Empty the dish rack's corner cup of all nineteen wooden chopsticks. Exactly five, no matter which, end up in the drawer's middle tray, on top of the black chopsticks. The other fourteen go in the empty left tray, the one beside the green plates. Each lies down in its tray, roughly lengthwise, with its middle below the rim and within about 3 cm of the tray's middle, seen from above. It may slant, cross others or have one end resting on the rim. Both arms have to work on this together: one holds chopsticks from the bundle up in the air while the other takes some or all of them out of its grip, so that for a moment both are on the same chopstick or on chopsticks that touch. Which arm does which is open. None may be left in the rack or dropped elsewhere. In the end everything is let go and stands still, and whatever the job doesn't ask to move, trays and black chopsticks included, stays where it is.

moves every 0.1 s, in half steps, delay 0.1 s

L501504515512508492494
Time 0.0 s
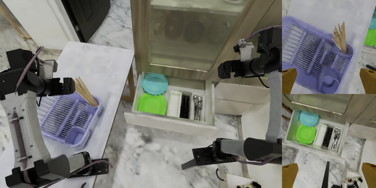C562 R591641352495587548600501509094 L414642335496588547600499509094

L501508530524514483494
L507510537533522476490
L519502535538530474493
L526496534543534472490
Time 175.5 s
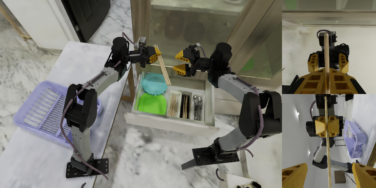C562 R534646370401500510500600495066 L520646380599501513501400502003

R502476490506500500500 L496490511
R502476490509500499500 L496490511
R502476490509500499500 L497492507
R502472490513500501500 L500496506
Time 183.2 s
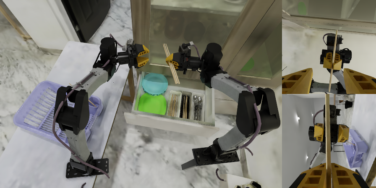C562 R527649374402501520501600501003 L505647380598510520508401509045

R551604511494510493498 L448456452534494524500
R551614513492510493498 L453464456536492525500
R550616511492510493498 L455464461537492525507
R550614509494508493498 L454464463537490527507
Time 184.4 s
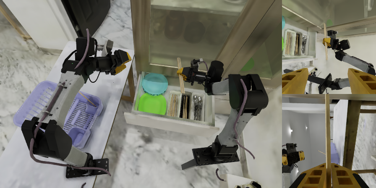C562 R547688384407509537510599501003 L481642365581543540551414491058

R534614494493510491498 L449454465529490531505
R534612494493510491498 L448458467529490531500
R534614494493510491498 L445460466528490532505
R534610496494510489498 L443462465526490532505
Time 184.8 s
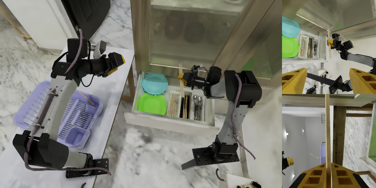C562 R551703386410514540514599498003 L473640360570553548564424489065

R530606499495510490498 L443462465526490534500
R531600503498510489498 L444466463524492533505
R532598506500510489498 L442468462521492534505
R534596507500510489498 L440470462520492536500
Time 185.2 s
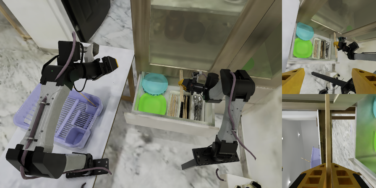C562 R554719386412520544519598495003 L465639355558561554577437489072

R534598507500510489498 L438474461519494535505
R533598504498508489498 L437476458516494536505
R532598502498508489498 L437480458516494536500
R532598502498508489498 L439482459514494536506
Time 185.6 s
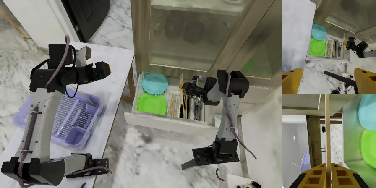C562 R558733389415524548525597494003 L455638350544569557587451491076

R530600499498510489498 L435484458512494537506
R530600499498510489498 L436488456510494536500
R526570495497508492498 L431488456511494539506
R519542490497504497498 L434488455511496539506
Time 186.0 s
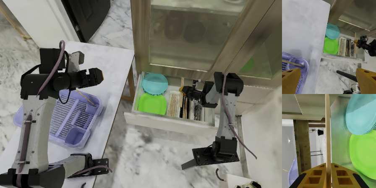C562 R561747390419529551529595492003 L445639344529575559594467494085

R514518491 L438492456507496537500
R511516489 L459494467505498526500
R510518485 L466498472504498523506
R509518482 L470500471504498519506
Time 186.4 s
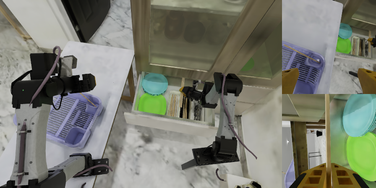C562 R561747391419529552530595493003 L437638340517577561598481496091

R509518482 L469500469502498518500
R509518482 L473504470501498515500
R509518482 L478508474501498515500
R509518482 L482508476499498513500
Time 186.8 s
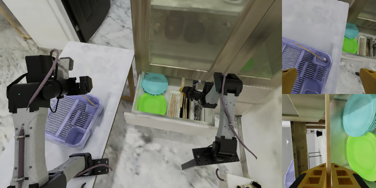C562 R562747391420529552530595493003 L433638338510578562599489497093

R507516483 L482510474500498511500
R501510486 L482510474498498510500
R498506489 L484510475498500510500
R498504489 L491508479499500508500
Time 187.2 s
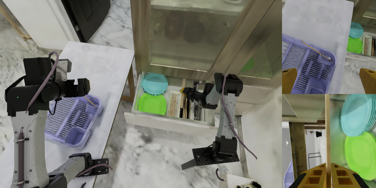C562 R563749390420530552530595492003 L430638336505578563600495498093

R498504489 L495508481
R498504489 L498508482
R498504489 L500508483
R497504490 L500508483
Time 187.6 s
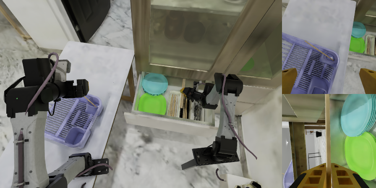C562 R563749390420530552530595493003 L429638336504578563600496499093

R497504490 L500508483
R497502490 L502508484
R499502491 L502508484
R499502491 L502508484
R497502492 L502508484
R497502492 L502508484
R497502492 L502504488
R497502492 L500502494
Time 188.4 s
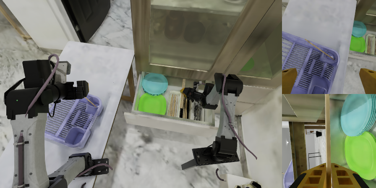C562 R563749390420530552530595492003 L429638334504578563600496499093

R497502492 L501504498
R497502492 L501504498
R497502492 L501504498
R498500495
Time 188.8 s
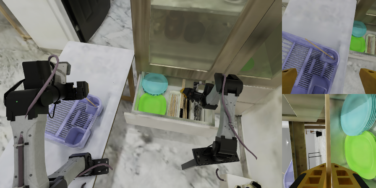C562 R563749390420530552530595492003 L429638334504578563600497499093

hold
hold
hold
hold
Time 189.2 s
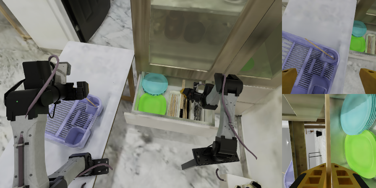C562 R562749389420530551530595492003 L429639334504578562600497498093

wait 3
R496530500500500496498 L486510518506500490490
R493560502499500491498 L472522539514498482490
R492584505499500487498 L468528556518500475495
R490588513501502481498 L476530557518504470488
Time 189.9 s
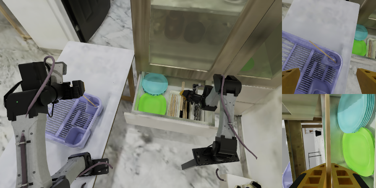C562 R562757387420533550531594488003 L423642338504574567600492503084

R488586521504500478498 L479528559519508469488
R487586523503500475498 L479530560519508469494
R492558521505500481498 L493522540512508475500
R495554519504500474498 L492524542515508473489
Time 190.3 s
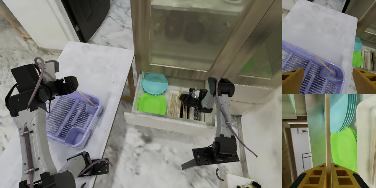C562 R560771387423540549539591486003 L417647347512567574598479503072

R494558521502500468498 L481522555520506469489
R494560521503500465498 L474530556517504468495
R495558519504500461498 L476540557514504463488
R500556517501500458498 L475538559520504460488
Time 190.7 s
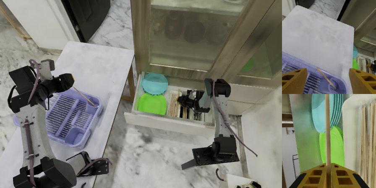C562 R559780386429552547551585484003 L411651356518555581595470499055

R500548522503500460498 L480536552517502462495
R502548522502500456498 L504554527507504464500
R502550522500500451498 L524566511505504472500
R501550520499500446498 L534568496502504479500
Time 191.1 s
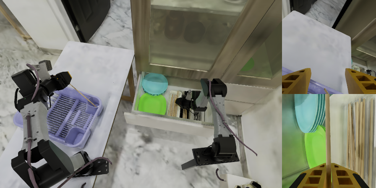C562 R559787386439567543566572481003 L408659362524544587591459496050

R502546522500500444498 L537564487498502484500
R506540524501500442498 L543554484500502489500
R510534525500502444498 L542538486503502493500
R511522528504502457498 L527522491
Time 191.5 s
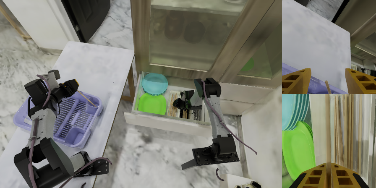C562 R557795384457582538583552480003 L414671359527544586589454496050

R512514530504502461498 L520520493
R513512528503502465498 L519516496
R510510525503502469498 L519516495
R505506526505500472498 L516512498
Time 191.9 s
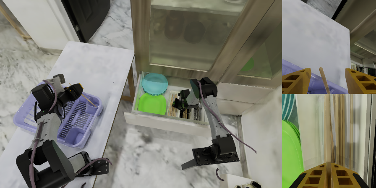C562 R558797385470588536590539479003 L417676357527544585588453496050

R504504523503500475498 L513508499
R505508521502500467498 L510500502
R505512521500500457498 L506494502
R502508522501500464498 L505490504
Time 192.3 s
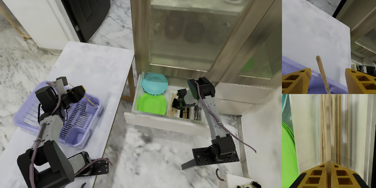C562 R558799385482593533594526479003 L418678357527545585588453497050

R506508524503500460498 L505490504
R512510520500502455498 L505490504
R512508520502502462498 L505490504
R507500520506502474498 L505490504
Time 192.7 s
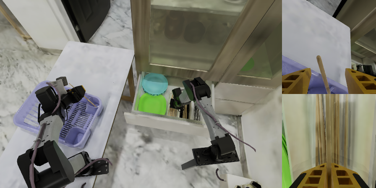C562 R558801385497596529598509480003 L418678357527545585588453497050

R509496521508502486498 L505490504
R510496519506502490498 L505490504
R506498517505502491498 L503492503
R504498517505502491498 L503496503
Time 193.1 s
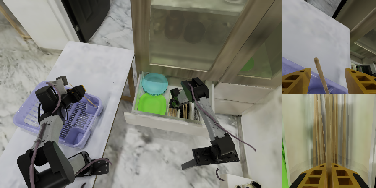C562 R559801385501595530598506480003 L418677357527544586588453497050

R504498519505502493498
R502498518505500493498
R502496518505500493498
R502496518505500493498
R502496518505502493498
R502496518505502493498
R502496518505500493498
R502496518505500493498
R502496518505500493498
R502496518505502493498
R502496518505502493498
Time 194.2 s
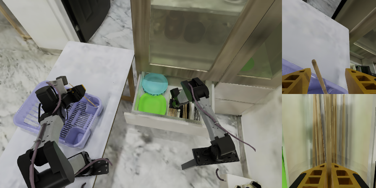C562 R559801386502595531598505479003 L418677357527543586588452496050

R501498513504500495498
R501498509
R499498508
R499500508
R501500509
R499498508
R499498508
R499498508
R499498508502500494514 L500500500500500500460
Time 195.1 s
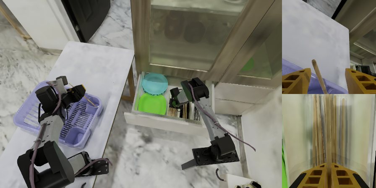C562 R560801387502595531598505479003 L418677357527543586588452496050

R501498509502500494510 L500500500500500500460
R499498508501500496506 L500500500500500500472
R498500506 L500500500500500500489
R498500506
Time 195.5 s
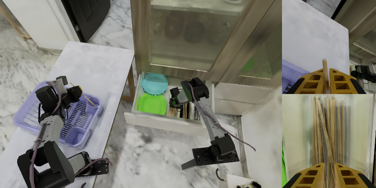C562 R560801387503595531598504479013 L419677357528542586587451496002

R498500506 L496502499
R498500506 L496502499
R493484517505500498500 L493480508504500506499
R490468531509500499500 L488458515510500508499
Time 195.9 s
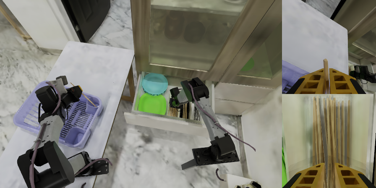C562 R560801387503595532598504479013 L419676357528542586587451496002

R491442529509500499500 L479424522509500510499
R489414528507500498500 L471394525508500507499
R489388528508500501500 L461374528510500508499
R488372536510500502500 L457370528510500506499
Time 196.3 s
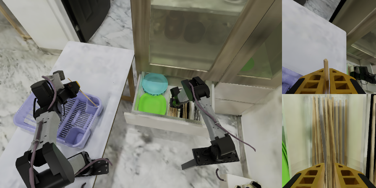C562 R560795387503595531598503479013 L416665361527543586588453495002

R485368528512498513500 L462374526505502498499
R485370516510496523500 L470378527501504487499
R483378504510494536507 L492402521497506475499
R483382504510494545507 L511424515494506466499
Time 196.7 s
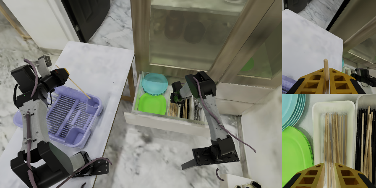C562 R558777387495594534597512481016 L411647365529543586586449496002

R489412506508496535500 L517456507493504469499
R484412502506494539505 L521464506490504464499
R479406498507492543505 L526462504488504459499
R483416500507492537500 L522466504492504465499
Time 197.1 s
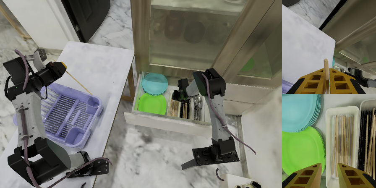C562 R557767385478591535594530482024 L413642365536543583577436499002

R482404508511492539500 L532464506491506462499
R480398501511492543500 L543462506488508459499
R483412500510492536500 L538466506490508466499
R482404502509492538509 L549468506490512466499
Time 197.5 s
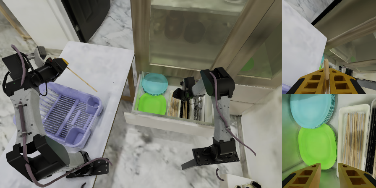C562 R556756385461585537587546485024 L418639366545541580565424502002

R481398495507492542509 L563472509487516463499
R483404493509492538500 L559476508490516466499
R485402494507492537505 L567480509490520470499
R482402491504492538505 L576482508491522473499
